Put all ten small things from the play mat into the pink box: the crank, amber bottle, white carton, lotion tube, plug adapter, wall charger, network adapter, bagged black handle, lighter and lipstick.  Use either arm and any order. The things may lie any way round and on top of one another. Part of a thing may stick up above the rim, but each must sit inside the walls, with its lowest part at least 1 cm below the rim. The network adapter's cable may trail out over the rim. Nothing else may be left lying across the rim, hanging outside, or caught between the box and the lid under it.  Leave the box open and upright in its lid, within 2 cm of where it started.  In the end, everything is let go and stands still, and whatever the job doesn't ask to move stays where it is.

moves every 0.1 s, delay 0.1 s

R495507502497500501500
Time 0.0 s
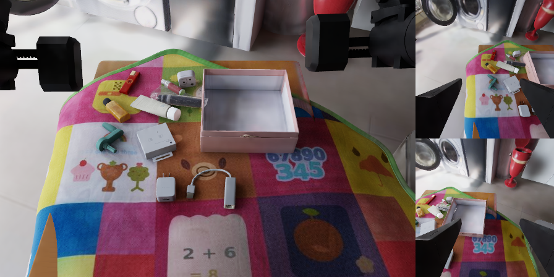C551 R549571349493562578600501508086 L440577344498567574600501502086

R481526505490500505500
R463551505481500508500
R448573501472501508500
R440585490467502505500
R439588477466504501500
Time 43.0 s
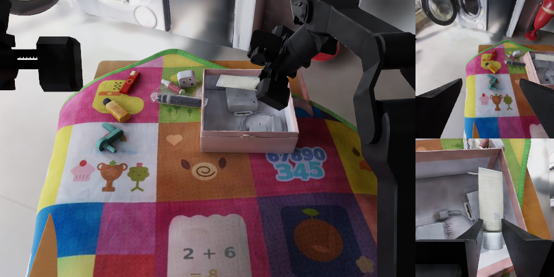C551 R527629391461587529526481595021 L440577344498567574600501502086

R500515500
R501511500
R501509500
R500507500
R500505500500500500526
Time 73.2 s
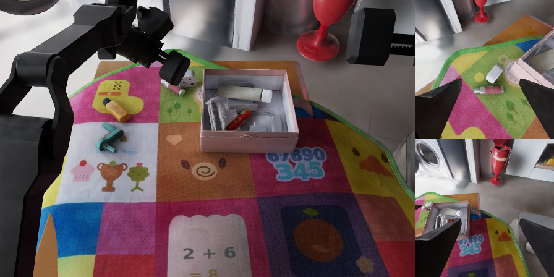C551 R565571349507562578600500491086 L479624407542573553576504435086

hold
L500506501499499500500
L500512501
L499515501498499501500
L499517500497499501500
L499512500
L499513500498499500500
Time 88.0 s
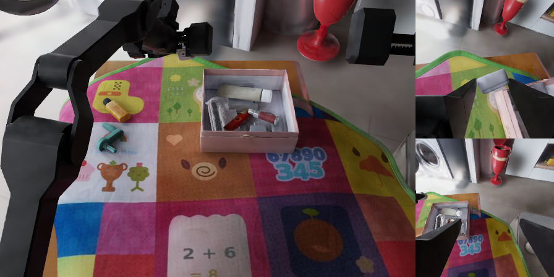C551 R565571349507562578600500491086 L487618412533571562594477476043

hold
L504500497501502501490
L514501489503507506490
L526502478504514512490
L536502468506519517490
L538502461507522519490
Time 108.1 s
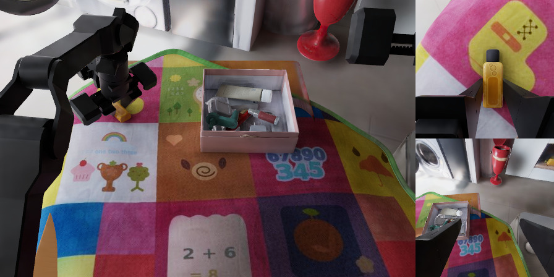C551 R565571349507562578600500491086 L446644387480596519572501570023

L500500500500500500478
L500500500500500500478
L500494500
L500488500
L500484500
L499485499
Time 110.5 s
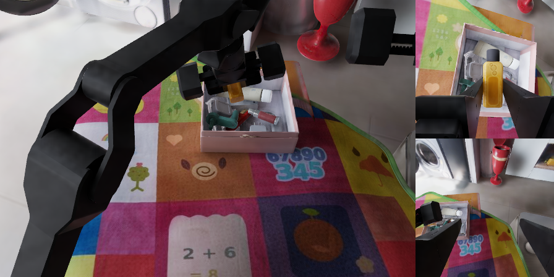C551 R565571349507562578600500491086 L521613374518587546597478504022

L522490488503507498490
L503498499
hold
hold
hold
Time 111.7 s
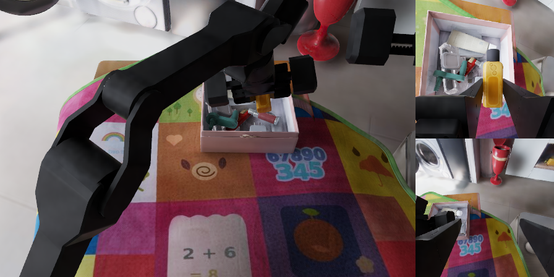C551 R565571349507562578600500491086 L527617371520587544598478498022

L499516500498500502490
L499515500
L499516500498499502490
L500516500497499502490
L500515501
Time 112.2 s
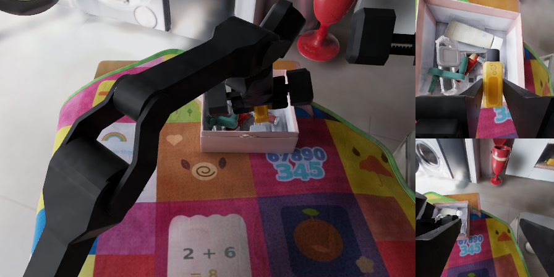C551 R565571349507562578600500491086 L526625370517590541598481499022

L500516501498500501490
L499516500
L500515500
L500514500
L500510501
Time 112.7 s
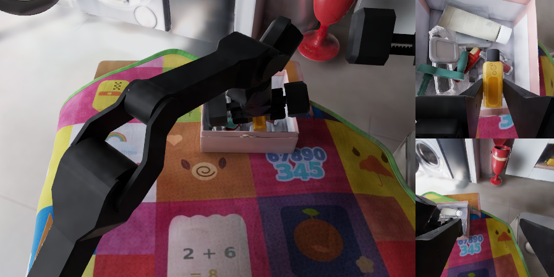C551 R565571349507562578600500491086 L527632370517590540598482500022

L499508500
L499507500
L499505500500500500517
L500501501500500500517
L500501500500500500516
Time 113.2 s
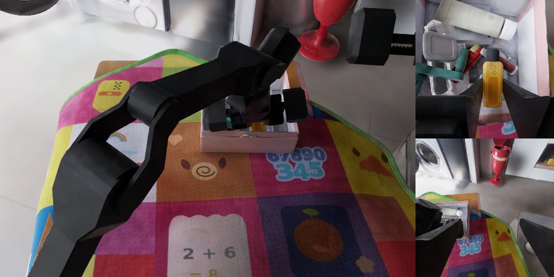C551 R565571349507562578600500491086 L527634370517590540598482500041

hold
hold
hold
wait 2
L499494500
L499488500
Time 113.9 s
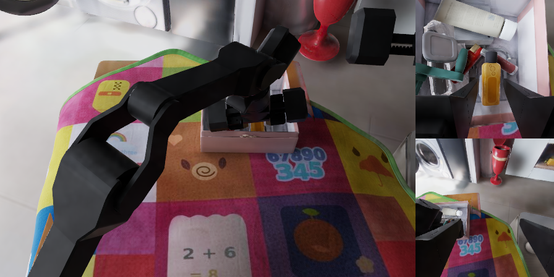C551 R565571349507562578600500491086 L526634370517590539598482500037

L500485500
L500484500
L500486499
L500488499500500500540
L500491499500500500540
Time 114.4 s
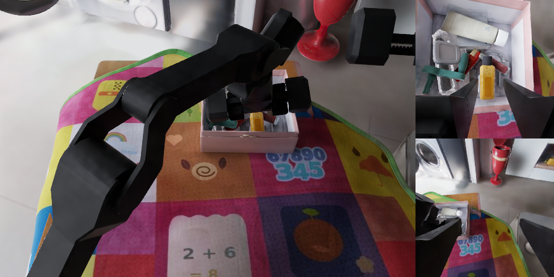C551 R565571349507562578600500491086 L526627370517590540598482500052

L499495500500500500534
L500499500500500500513
L500500500
hold
hold
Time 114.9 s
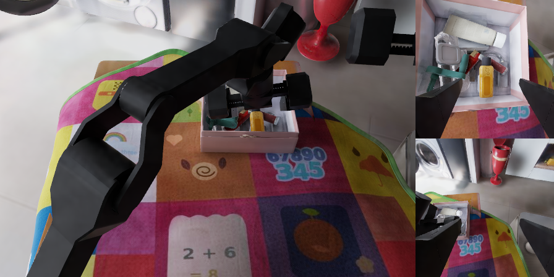C551 R565571349507562578600500491086 L526625370517590540598482500085

L496497502
L484489506501499500500
L466478511503498500500
L449467514505497500500
L434460514507496501500
L423454509508496501500
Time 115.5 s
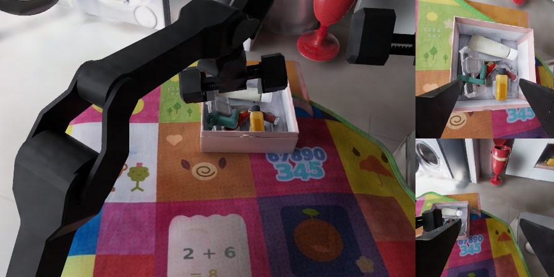C551 R565571349507562578600500491086 L507613376515588545598482502085

L414452501509496502500
L408453492509495503500
L406456483510494504500
L409460473510494505500
L414466464510494507500
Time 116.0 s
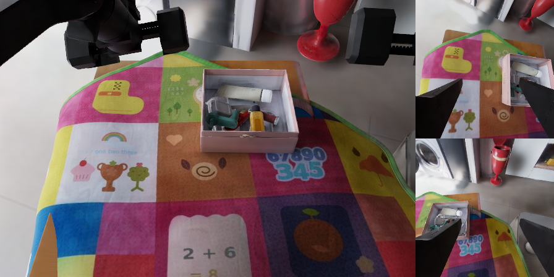C551 R565571349507562578600500491086 L462589371506579560599486509085

L423472458509494508500
L433479456508494508500
L444484456507494508500
L456489459506495507500
L467493466505496506500
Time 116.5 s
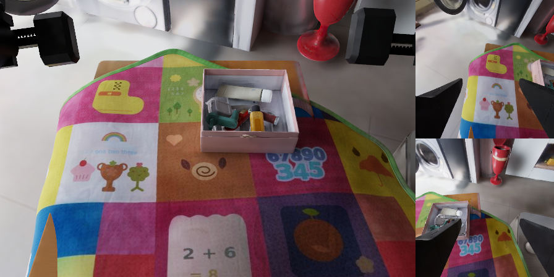C551 R565571349507562578600500491086 L429578350490570571598497517085

L477496474504497505500
L488499484502498503500
L496500494
hold
hold
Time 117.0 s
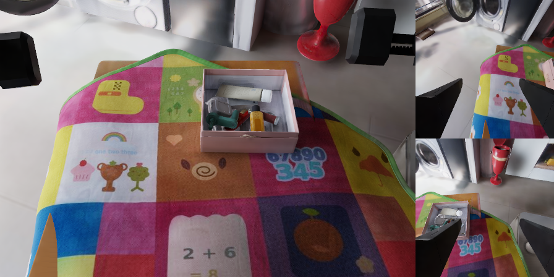C551 R565571349507562578600500491086 L423577342485567573598501520085

hold
hold
hold
hold
hold
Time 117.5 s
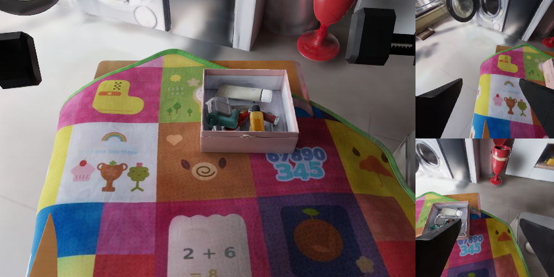C551 R565571349507562578600500491086 L423577342485567573598501520085

hold
hold
hold
hold
hold
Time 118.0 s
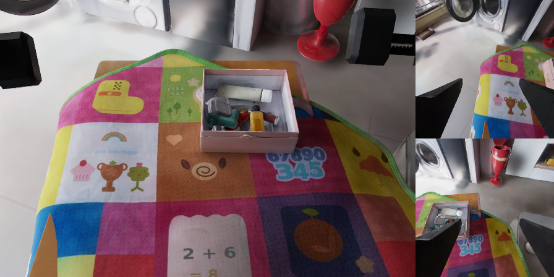C551 R565571349507562578600500491086 L423577342485567573598501520085

hold
hold
hold
hold
hold
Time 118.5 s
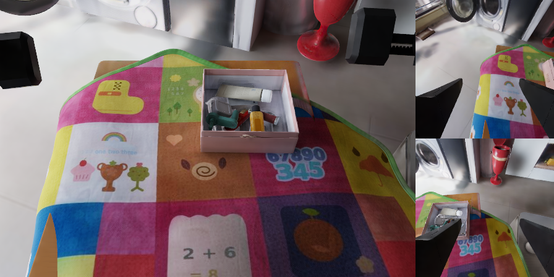C551 R565571349507562578600500491086 L423577342485567573598501520085

done
